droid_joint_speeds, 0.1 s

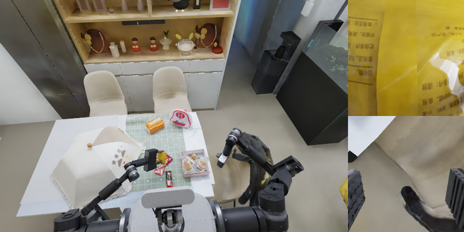R joints -49 47 53 -114 62 116 2, 406 -373 169, -1 -1 -100, 73 -68 0, 55. L joints 57 80 -35 -101 -30 56 -123, 504 58 153, 45 -68 -58, 67 -17 72, 76. Camera -103 -16 1342, 64 -4 -77, -9 -100 -2

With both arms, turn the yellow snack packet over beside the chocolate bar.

[0.00, 0.00, 0.00, 0.00, 0.00, 0.00, 0.00, 0.30, 0.43, 0.04, -0.18, 0.04, 0.26, -0.80, 0.02, 0.09]
